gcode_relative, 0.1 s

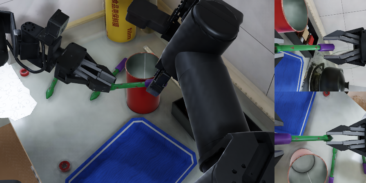R 433 57 185, -22 29 -93, 82 57 -2, 41. L 362 160 130, 55 -78 -29, -82 -58 1, 17. Camera 90 -409 829, 35 55 -76, 85 -53 0

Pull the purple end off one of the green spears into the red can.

T1 G91 G1 X-0.5 Y-0.3 Z-0.7 A-0.2 B-0.1 C0.0 S0.0
T2 G91 G1 X0.0 Y0.0 Z0.0 A0.0 B0.0 C0.0 S0.0
